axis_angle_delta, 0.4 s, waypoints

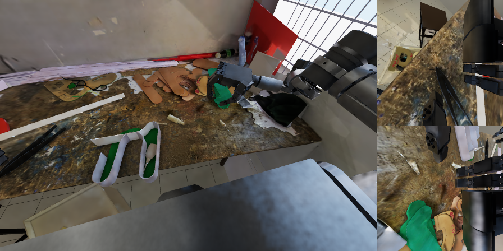R 472 -280 146, -1 25 -97, -96 -26 -6, 50, tips -108 -44 147, -127 -96 150, -105 -116 149, -51 -80 42, -35 -101 41. L 404 672 101, -5 10 -99, 29 96 8, 83, tips -107 40 151, -144 128 148, -122 149 150, -47 84 40, -29 104 41. Base. Head -14 52. Camera 34 -16 568, 59 -15 -79, -25 -97 0

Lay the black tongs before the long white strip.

right position: 0.0 0.1 0.0; gripper: 4.8; thumb: 0.0 0.0 0.0; ring: 0.0 0.0 0.0; little: 0.0 0.0 0.0
left position: 4.5 -1.9 -0.8; rotation: 0.01 -0.07 -1.00 3.3; gripper: 8.1; index: 0.0 0.0 0.0; middle: 0.0 0.0 0.0; ring: 0.0 0.0 0.0; little: 0.0 0.0 0.0
base: 0.0 0.0 0.0
head: 0.1 -0.1
